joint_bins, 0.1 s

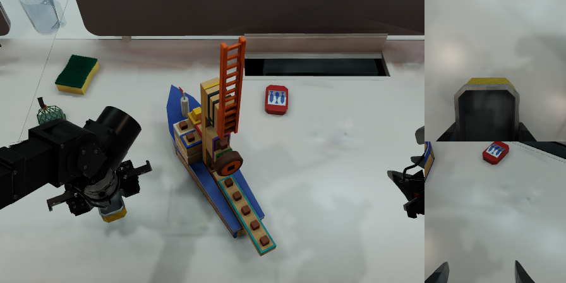R joints -20 67 53 -37 -37 -38, 323 -306 189, 65 40 -64, 53 -85 1, 51. L joints -27 93 66 -50 -14 -50, 316 190 83, 25 12 -96, 43 -90 0, 45. Camera -3 -8 719, 57 2 -82, 3 -100 0

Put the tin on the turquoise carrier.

128 128 128 128 128 128 149 121 125 133 120 129 134 0
